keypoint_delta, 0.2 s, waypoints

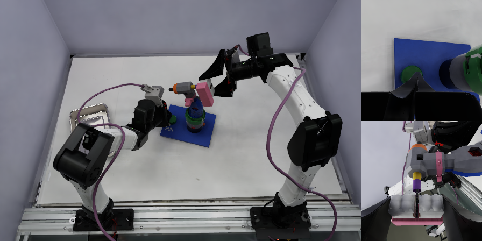R 88 679 523, -92 39 8, 37 90 -22, 70. L -40 898 543, 46 42 78, 87 -38 -30, 0. Camera 969, 0 87 50, 100 -1 0

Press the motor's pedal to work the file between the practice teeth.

R500500500514537491484463509 L499507500
